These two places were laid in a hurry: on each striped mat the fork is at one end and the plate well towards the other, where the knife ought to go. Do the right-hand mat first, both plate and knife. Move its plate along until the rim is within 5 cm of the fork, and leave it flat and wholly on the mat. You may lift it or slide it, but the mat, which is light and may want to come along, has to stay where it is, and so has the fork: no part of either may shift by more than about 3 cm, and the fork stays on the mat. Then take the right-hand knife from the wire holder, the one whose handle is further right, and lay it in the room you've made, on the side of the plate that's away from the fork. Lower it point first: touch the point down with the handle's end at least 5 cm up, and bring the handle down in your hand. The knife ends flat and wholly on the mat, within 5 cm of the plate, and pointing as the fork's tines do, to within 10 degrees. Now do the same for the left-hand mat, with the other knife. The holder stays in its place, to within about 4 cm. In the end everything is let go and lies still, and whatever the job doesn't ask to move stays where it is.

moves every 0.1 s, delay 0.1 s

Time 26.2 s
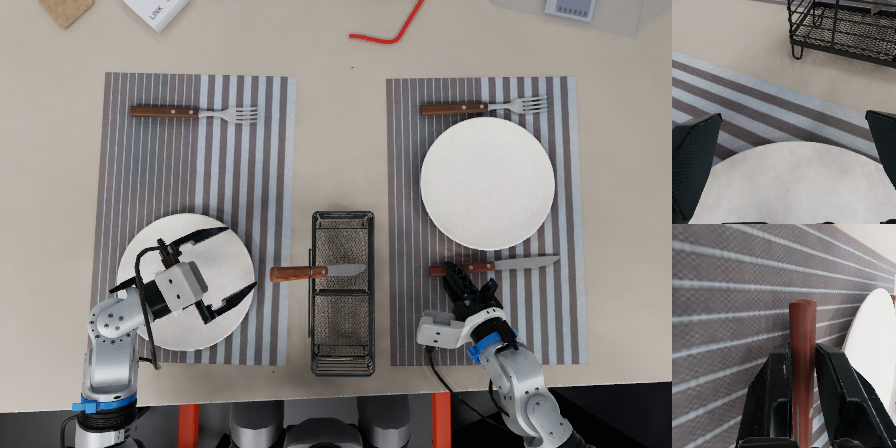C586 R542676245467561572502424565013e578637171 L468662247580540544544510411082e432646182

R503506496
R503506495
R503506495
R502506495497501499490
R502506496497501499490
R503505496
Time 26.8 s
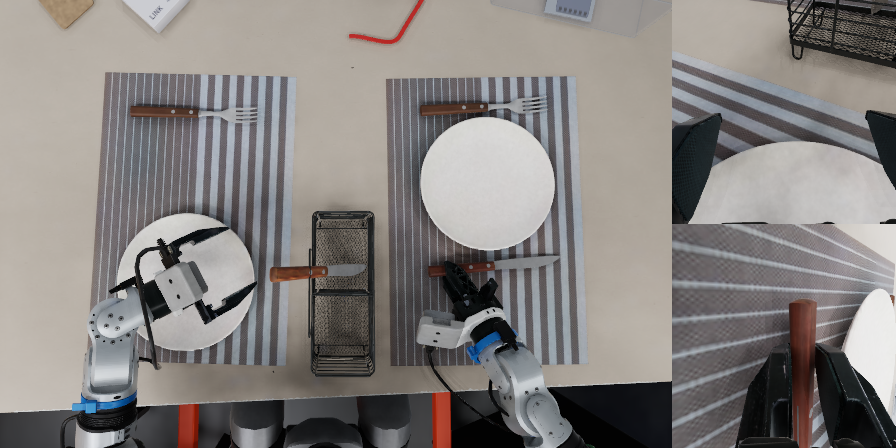C586 R542676245467560573502424564013e578637171 L468662247580540544544510411082e432646182

R502505496
R502505495
R503505495 L497500497502500502495
R503504496 L494501494504500504495
R503503495498500499514 L488500488509501510486
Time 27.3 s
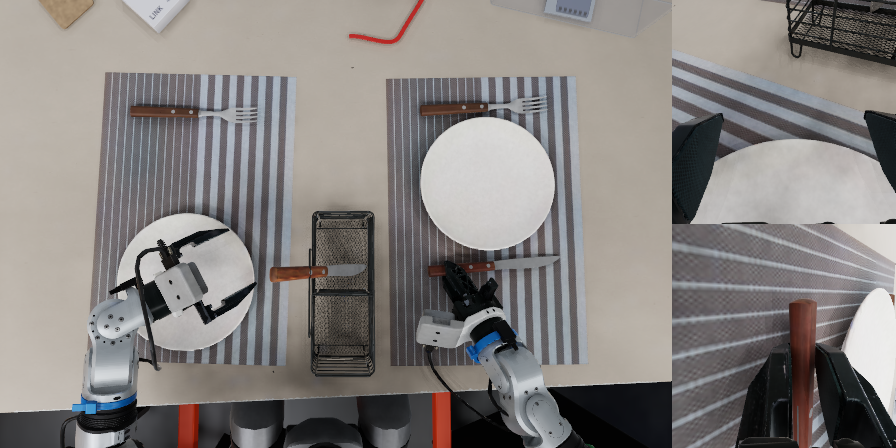C586 R542676245468561573502424565013e578637171 L468663246580541544544510411079e431646180

R503502495498500499506 L483498485513501514488
R504498493498500499511 L480497481515501517481
R505496489497501499505 L480495481516501517487
R506489487499501499510 L481493481517501518481
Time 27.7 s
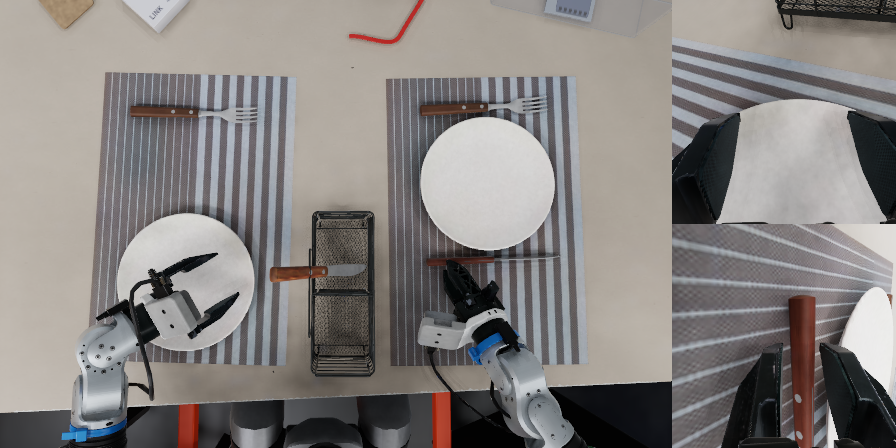C586 R543675244468561572501424565022e578636170 L462664240574546549541526413058e429644172

R506483486500501500507 L481493480517501518487
R505470490507500500521 L482492479517501519482
R503459494512500501518 L482492479517501518488
R501463497512499501518 L483493478516501518486
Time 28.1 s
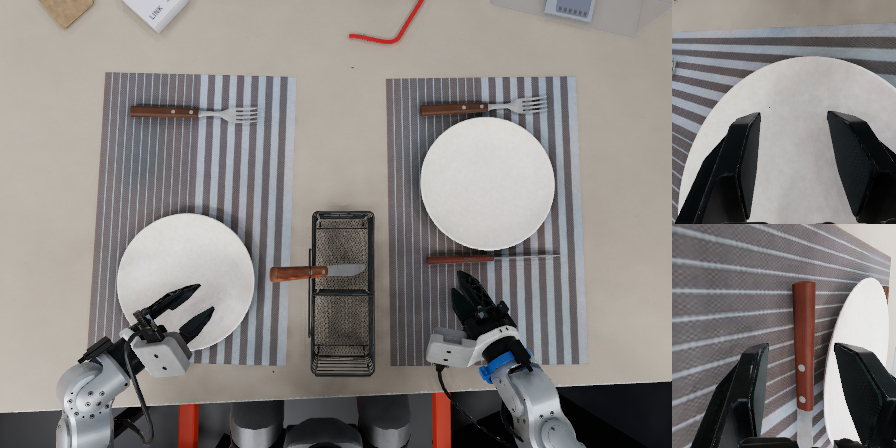C586 R546670239469561573502424564042e580631165 L455664232564551557533549419035e429641161

R499468499511499501509 L483494478515501519492
R499480501507499500505 L483495477514501519494
R499490500503500500500 L483496477513500519500
R500496500 L482499476513500519500
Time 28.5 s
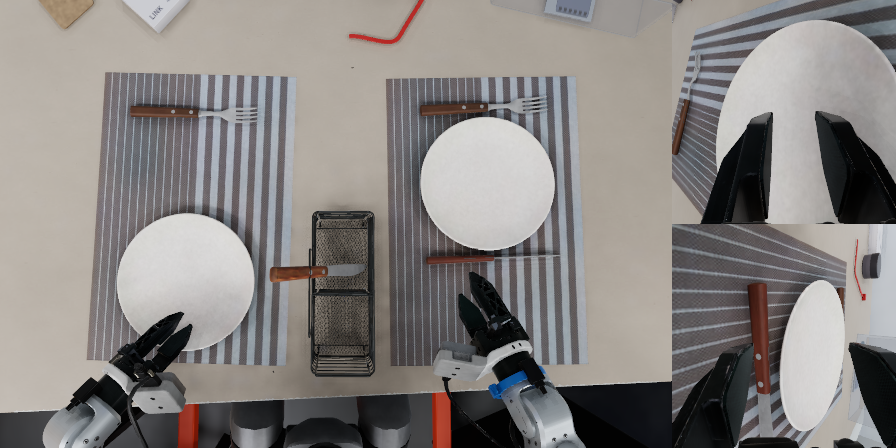C586 R546660239469553579502417556055e580627161 L449662224554552566520568430023e432639150

R500499499 L483500476512501520500
L482504476511501520500
R500501498 L483506478508500518500
R500501498 L487506483505500513500
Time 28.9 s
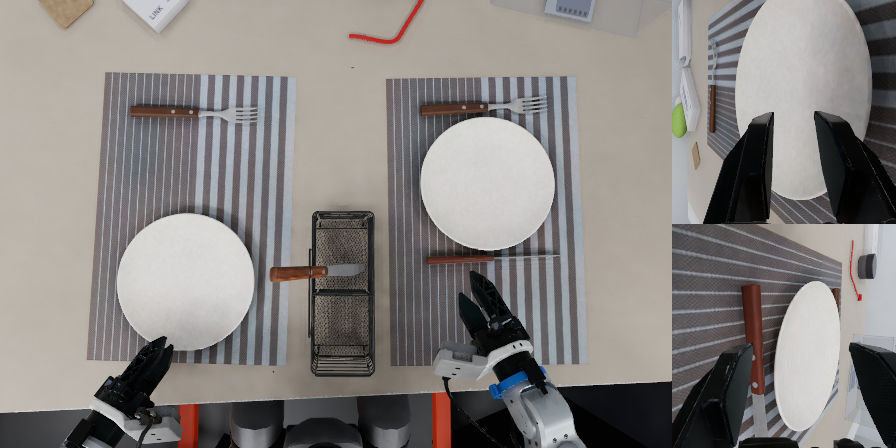C586 R546659239469552579502417555055e580627162 L443662217542551575504581442023e438639143

R500501498 L489507486503499511500
R501501498 L489507487503499510500
R500501498 L490508487502499509500
R500501498 L491507489501500507500
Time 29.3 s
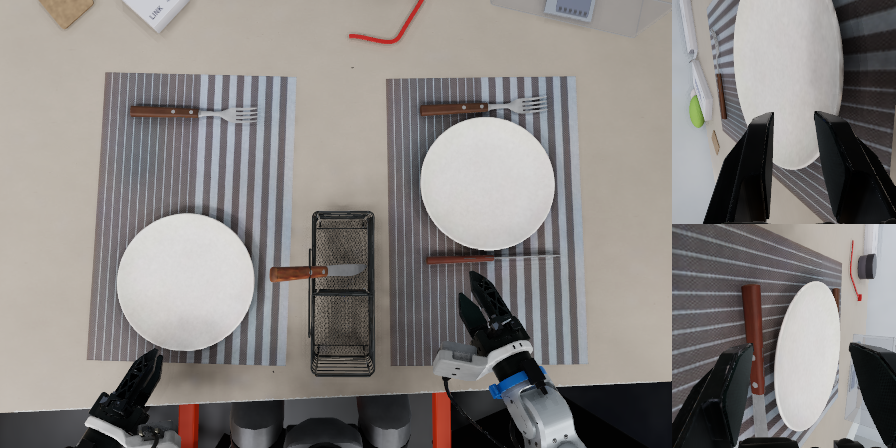C586 R545659239469552579502417555055e580627162 L439664213535551578493585448023e442641141

L493506491501499506500
R501501498 L495505493501499504500
R501501498 L495505492500499504500
R500501498 L494505492500499504500
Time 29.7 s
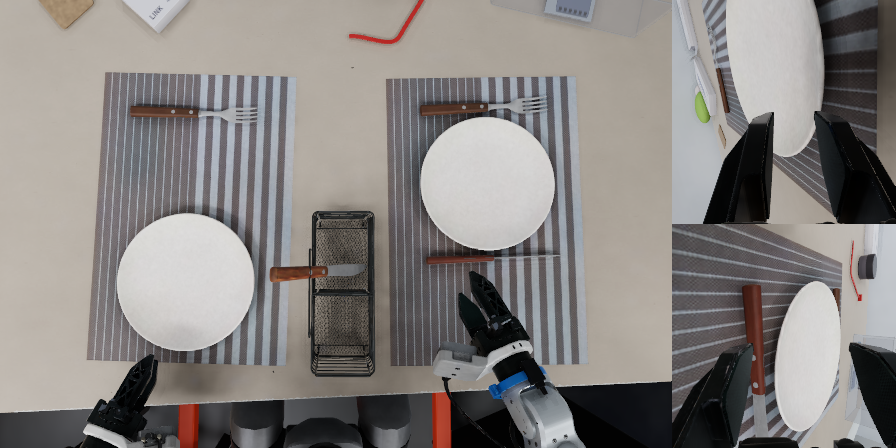C586 R545660239469552579502417555055e580627161 L437666211532551580487586450023e444642140

L493506491501499504500
L495505493
L497504494
L499502496
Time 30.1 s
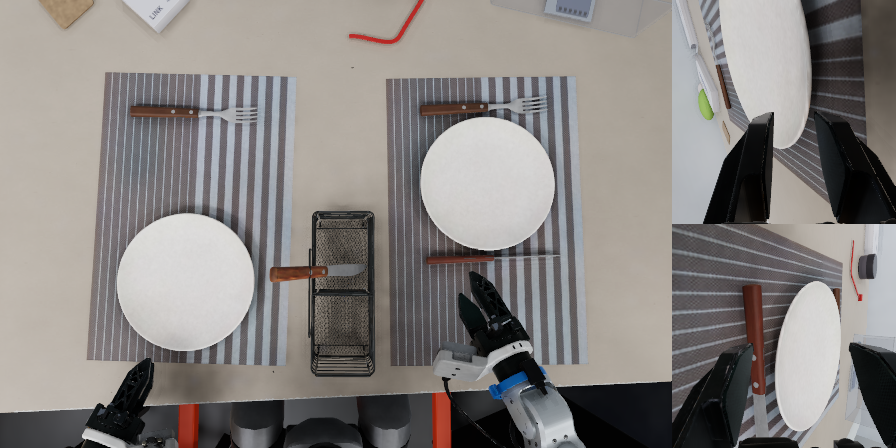C586 R545660239469552579502417555055e580627161 L436667210530551581483586452023e445643140

L499501497
L499501497
L499501497
L499501497
